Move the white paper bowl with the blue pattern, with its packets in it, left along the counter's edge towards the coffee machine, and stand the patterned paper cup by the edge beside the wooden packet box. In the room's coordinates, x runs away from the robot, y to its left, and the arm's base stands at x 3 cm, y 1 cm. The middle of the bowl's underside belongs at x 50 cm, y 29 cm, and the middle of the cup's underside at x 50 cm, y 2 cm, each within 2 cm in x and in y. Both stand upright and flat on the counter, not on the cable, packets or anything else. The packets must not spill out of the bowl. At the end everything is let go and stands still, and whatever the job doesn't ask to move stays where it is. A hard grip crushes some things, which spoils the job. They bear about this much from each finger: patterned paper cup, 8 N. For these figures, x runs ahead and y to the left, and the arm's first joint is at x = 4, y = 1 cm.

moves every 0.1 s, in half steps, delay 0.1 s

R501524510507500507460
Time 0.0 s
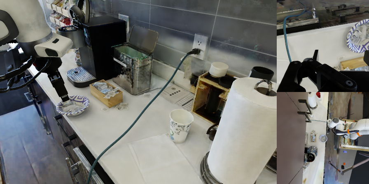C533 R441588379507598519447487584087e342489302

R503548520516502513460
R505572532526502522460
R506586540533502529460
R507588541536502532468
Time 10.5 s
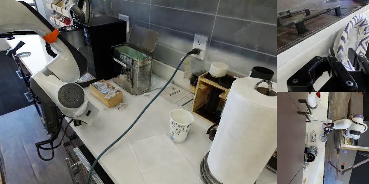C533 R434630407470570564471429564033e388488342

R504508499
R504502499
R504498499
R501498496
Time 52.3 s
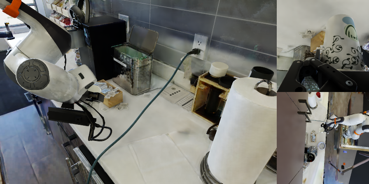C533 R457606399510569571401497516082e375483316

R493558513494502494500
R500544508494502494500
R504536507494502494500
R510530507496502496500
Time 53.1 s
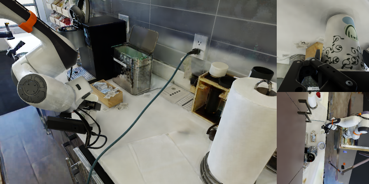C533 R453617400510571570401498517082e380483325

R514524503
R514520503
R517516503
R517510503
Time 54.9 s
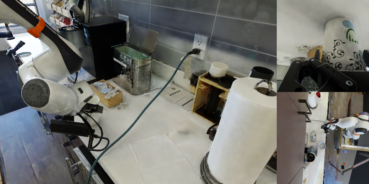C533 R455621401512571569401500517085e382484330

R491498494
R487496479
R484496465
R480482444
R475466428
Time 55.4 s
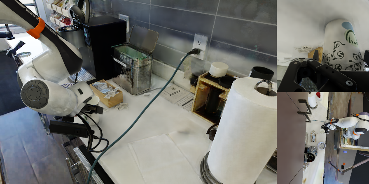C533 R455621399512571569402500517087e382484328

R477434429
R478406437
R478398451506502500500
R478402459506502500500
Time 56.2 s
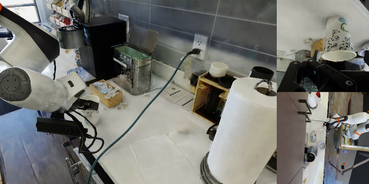C533 R454606387512570570401500516087e368484307

R484498490
R487496490
R489494492
R493494493
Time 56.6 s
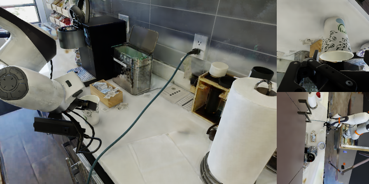C533 R452606387511571569401500516087e366484306

R496494496
hold
hold
hold
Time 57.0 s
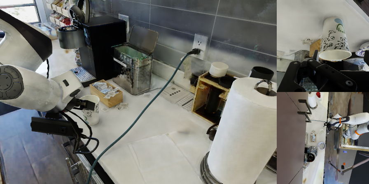C533 R451605386512571569401500517087e364484304

R501504501
R501504501
R501504501
R501504501
R501504501
R501504501
R501504501
R501504501
R501504501
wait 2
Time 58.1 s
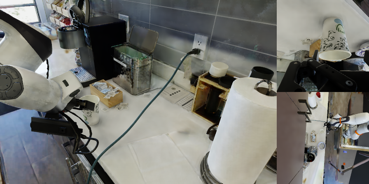C533 R451605386512571569401500517087e364484304

R503500503
R503498503
R504498504
R504496504
R503498503
R504498501
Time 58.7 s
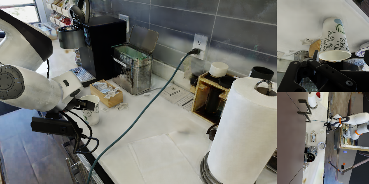C533 R451606386511571569401500517087e365484304

done
